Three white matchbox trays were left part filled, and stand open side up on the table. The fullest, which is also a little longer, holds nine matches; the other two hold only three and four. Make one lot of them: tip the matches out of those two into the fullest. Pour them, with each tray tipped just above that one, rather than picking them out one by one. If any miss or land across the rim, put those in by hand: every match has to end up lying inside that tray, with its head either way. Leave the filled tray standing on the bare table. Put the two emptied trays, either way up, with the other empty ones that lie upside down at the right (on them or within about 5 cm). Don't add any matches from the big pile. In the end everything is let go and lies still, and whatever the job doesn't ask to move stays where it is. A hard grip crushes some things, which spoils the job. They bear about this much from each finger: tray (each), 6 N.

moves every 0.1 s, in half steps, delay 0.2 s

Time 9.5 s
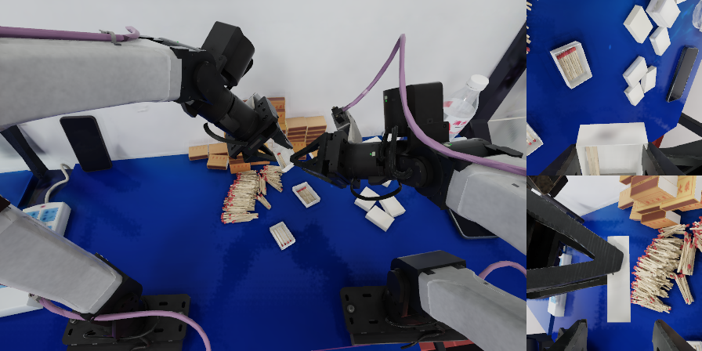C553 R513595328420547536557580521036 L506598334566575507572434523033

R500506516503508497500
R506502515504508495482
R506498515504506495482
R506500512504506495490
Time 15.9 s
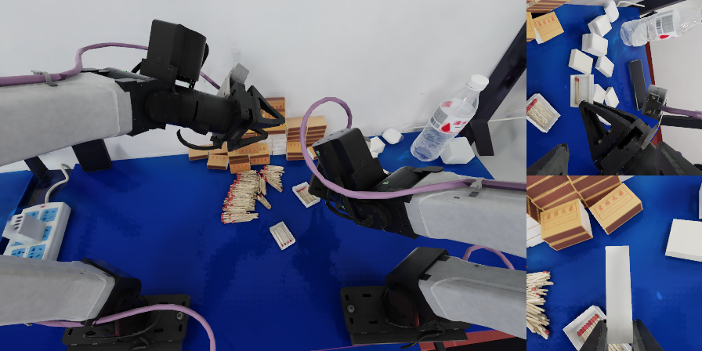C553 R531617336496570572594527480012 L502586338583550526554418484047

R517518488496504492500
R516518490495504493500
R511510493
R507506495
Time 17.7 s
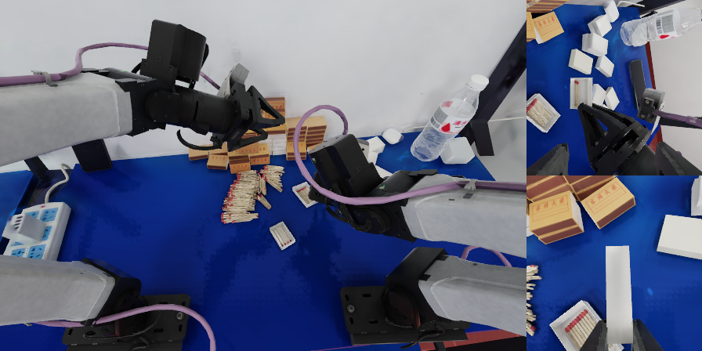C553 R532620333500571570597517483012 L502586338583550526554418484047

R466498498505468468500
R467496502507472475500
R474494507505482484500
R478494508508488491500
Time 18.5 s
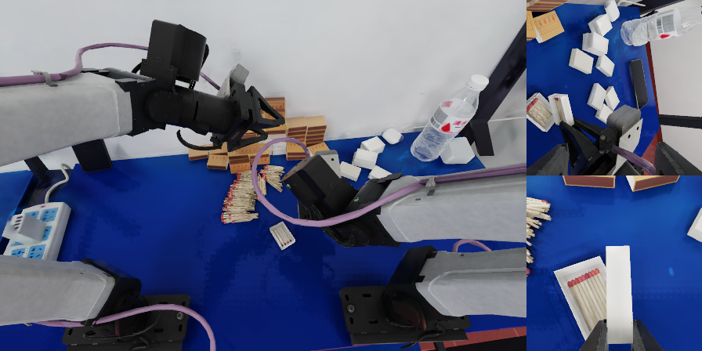C553 R527625329501573568600494505012 L502586338583550526555418485047

R489484514506498502500
R489484514506498502500
R490484512506498502500
R491488511
R495492506
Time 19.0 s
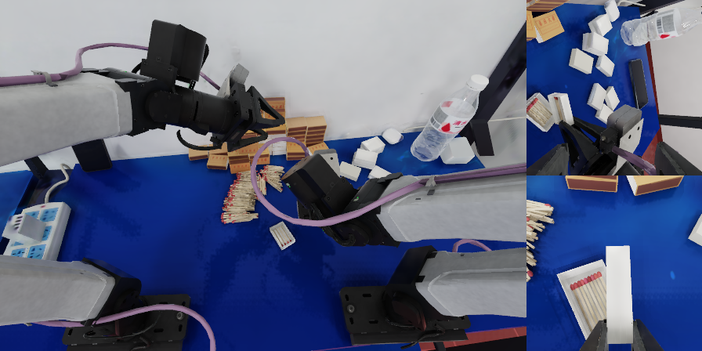C553 R526623330500572570600494506012 L502586338583550526555418485047

R497496503
hold
hold
hold
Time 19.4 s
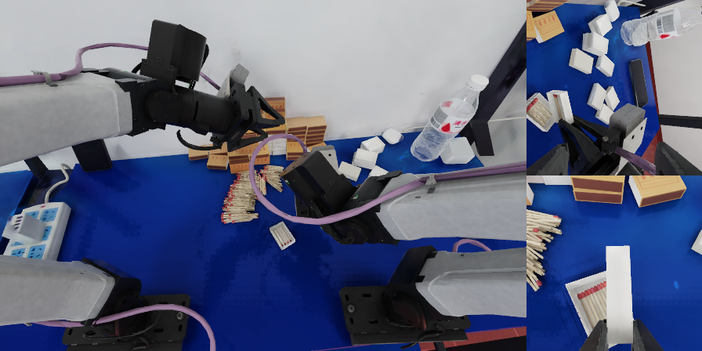C553 R525622331500571571600494506012 L502586338583550526555418485047

hold
R500502500499494494500
R500502500500488487500
R499502502500478477500
R499502502500470469500
R500502500501464464500
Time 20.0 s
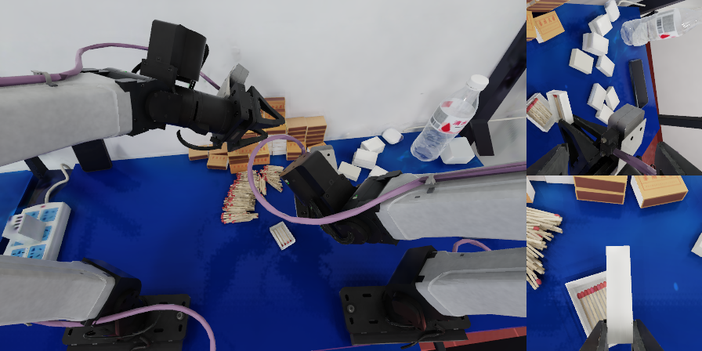C553 R525623331500571571599490511012 L502586338583550526555418485047

R500500500502462460500
R498500499500460459500
R500500500500460459500
R500500500500460459500
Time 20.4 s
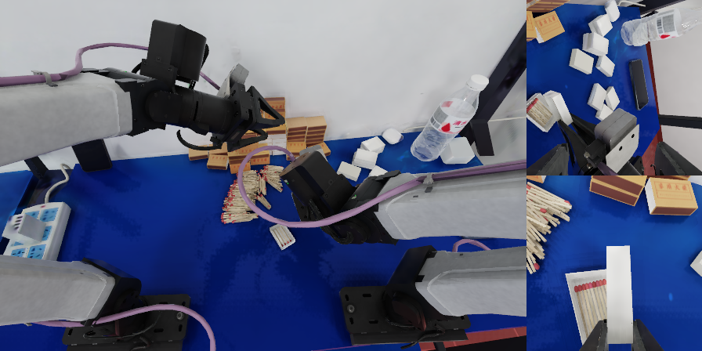C553 R525623331500571571592472527012 L502586338583550526555418485047

R500500500500458459500
R498500499500458459500
R498500499500458459500
R498500499500460459500
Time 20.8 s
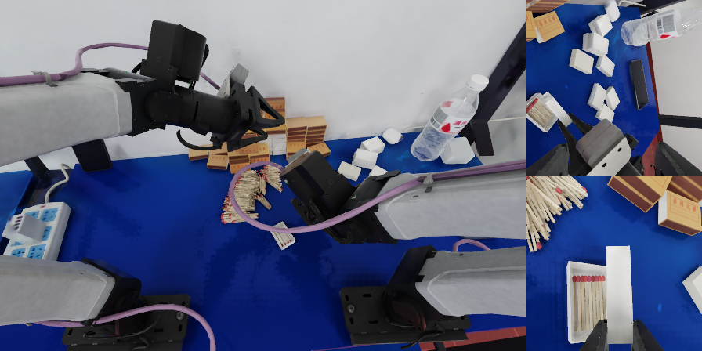C553 R525623331500571571578455544012 L502586338583550526555418485047

R498500499500460459500
R498500499499464463500
R498502499499468466500
R498502499499476476500
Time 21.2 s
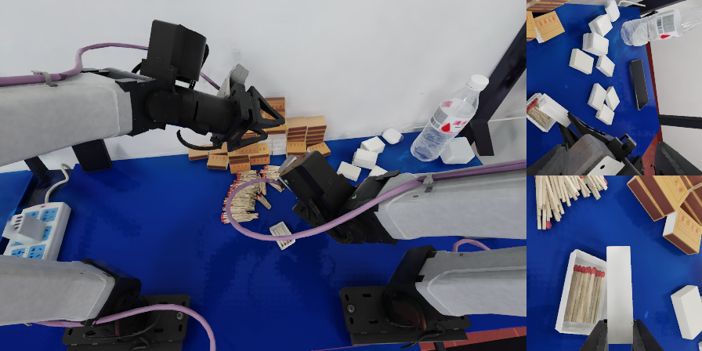C553 R525622331501570571558442557012 L502586338583550526555418485047

R500502497499484486500
R500502497498490493500
R500502497498494496500
R497502497
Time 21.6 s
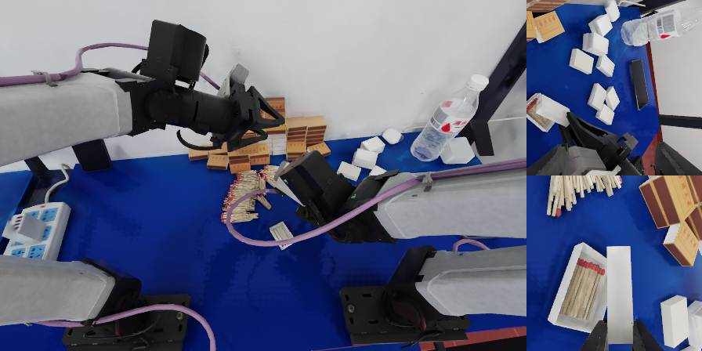C553 R525622332501570571546436562012 L502586338583550526555418485047

R497502497
R497502497
R497502497
R498502496
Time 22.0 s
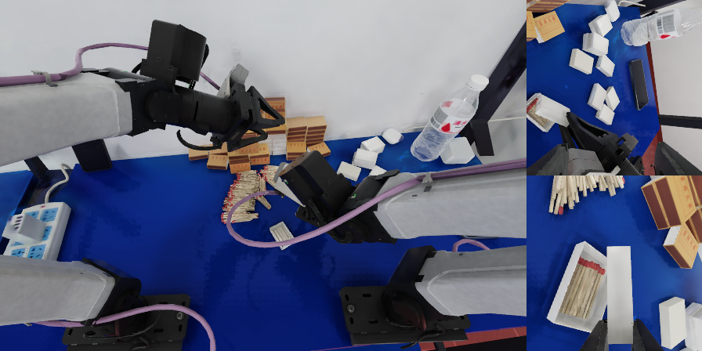C553 R525622332501570571544436562012 L502586338583550526555418485047

hold
R503496490493500499500
R510490482487500497500
R516472474483508512500
R519462467477518528500
R531480456471532551500
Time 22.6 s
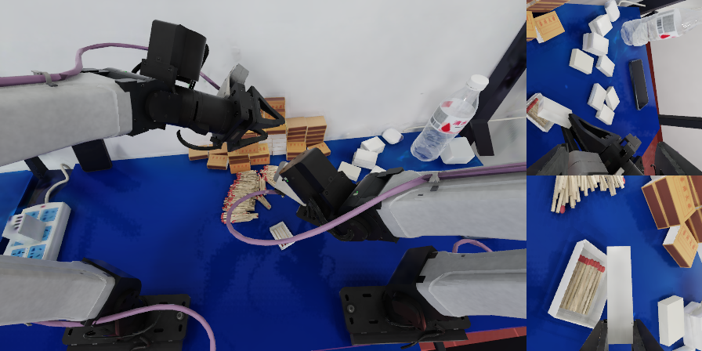C553 R525619331500572570545438564012 L502586338583550526555418485047

R536506447466542568500
R531530446462546575500
R521544445461546579500
R502538468463542581500
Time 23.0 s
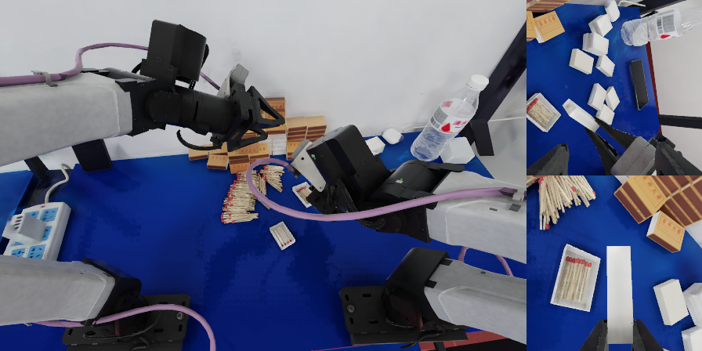C553 R530612328489574567574461555012 L502586338583550526555418485047

R485526493467542584500
R472506529472538588500
R462490559480536592500
R472486591486536590500
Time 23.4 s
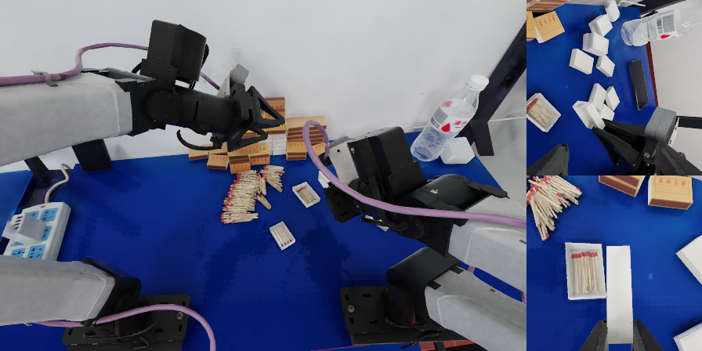C553 R533615327476576561593501536012 L502586338583550526555418485047

R479478614493534587500
R493488610503530569500
R500498598511522553500
R499508561513512531500
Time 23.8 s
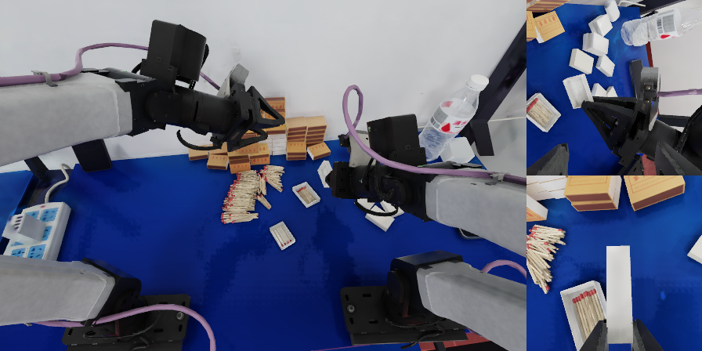C553 R535621339464574557592539507012 L502586338583550526555418485047

R496518533512504517500
R494526508505500509500
R493538489498498506500
R494530488496498505500
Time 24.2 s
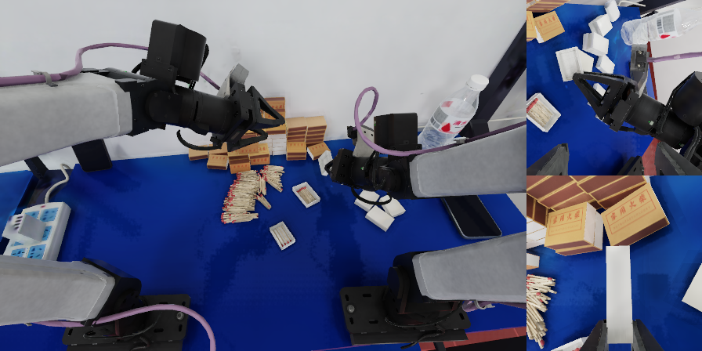C553 R536625346460569561588548503012 L502586338583550526555418485047

R495516491
R495504493
R496504492
R495506491
